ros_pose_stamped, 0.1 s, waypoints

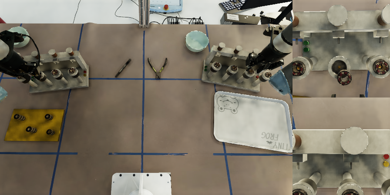R 572 -523 151, 0 0 -100, -22 -97 0, 48. L 518 472 181, 0 0 -100, 11 -99 0, 39. Camera 186 -21 802, 35 0 -93, 0 -100 0
right_pose: {position: {x: 0.5718, y: -0.5230, z: 0.1511}, orientation: {x: 0.994, y: -0.113, z: 0.000, w: 0.001}}
right_gripper: {position: 0.0477}
left_pose: {position: {x: 0.5177, y: 0.4720, z: 0.1810}, orientation: {x: -0.999, y: -0.053, z: 0.000, w: 0.000}}
left_gripper: {position: 0.0390}

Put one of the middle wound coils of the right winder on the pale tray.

right_pose: {position: {x: 0.5719, y: -0.5215, z: 0.1492}, orientation: {x: 0.994, y: -0.107, z: 0.000, w: 0.002}}
right_gripper: {position: 0.0082}
left_pose: {position: {x: 0.5174, y: 0.4750, z: 0.1803}, orientation: {x: -0.999, y: -0.053, z: 0.002, w: 0.002}}
left_gripper: {position: 0.0394}
